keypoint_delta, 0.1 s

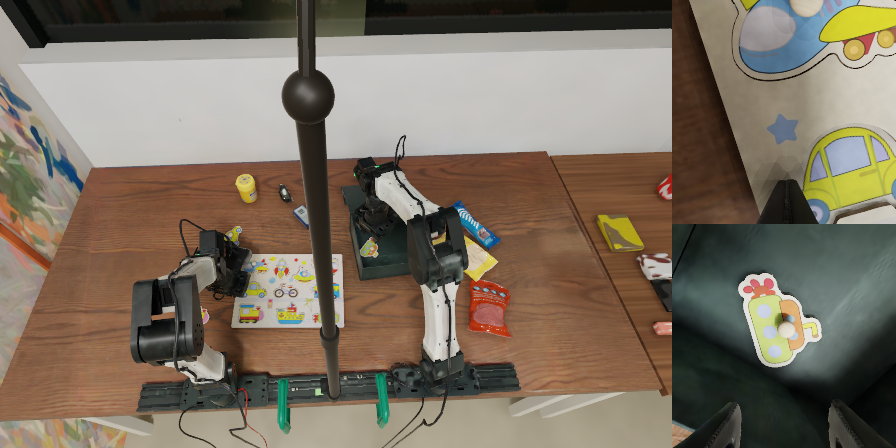R 103 903 582, -1 100 -1, 68 0 -73, 39. L -262 977 460, 15 95 26, 96 -8 -27, 0. Camera 997, 0 82 57, 100 0 0

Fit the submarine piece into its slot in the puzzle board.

R503520505511500514490500488 L501506495499502492499502491
